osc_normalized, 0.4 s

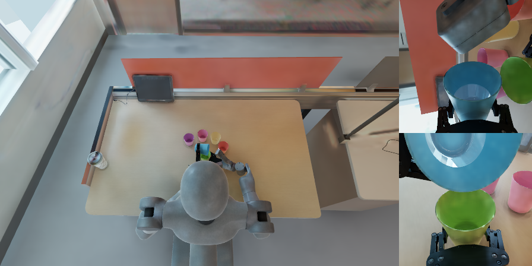R 422 -4 50, 41 87 -29, 91 -42 0, 60. L 431 40 176, 96 -2 -29, -29 -7 -95, 61. Camera -105 16 1366, 48 2 -88, 3 -100 0

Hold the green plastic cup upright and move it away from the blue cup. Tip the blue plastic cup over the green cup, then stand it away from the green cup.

[0.000, 0.000, 0.000, 0.000, 0.000, 0.000, 0.44, 0.010, 0.053, -0.023, -0.425, 0.093, -0.002, 0.46]
